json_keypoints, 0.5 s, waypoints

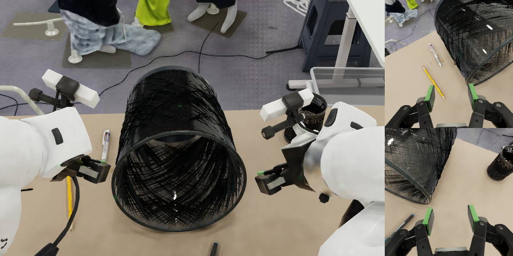R 462 -137 158, 66 24 -72, 43 -90 10, 57. L 461 190 198, 65 -24 -72, -44 -89 -11, 57. Camera -139 42 799, 74 -4 -67, -5 -100 0
{"right": {"points": [382.7, -165.5, 243.9, 444.9, -102.5, 154.2, 478.2, -171.5, 161.9]}, "left": {"points": [382.4, 218.7, 284.4, 444.0, 155.7, 194.3, 478.0, 224.6, 202.4]}}

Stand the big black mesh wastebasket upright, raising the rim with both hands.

{"right": {"points": [359.2, -118.7, 240.1, 435.2, -60.7, 157.9, 455.6, -135.2, 160.6]}, "left": {"points": [355.0, 171.6, 272.2, 431.1, 122.1, 184.8, 450.1, 196.4, 193.3]}}
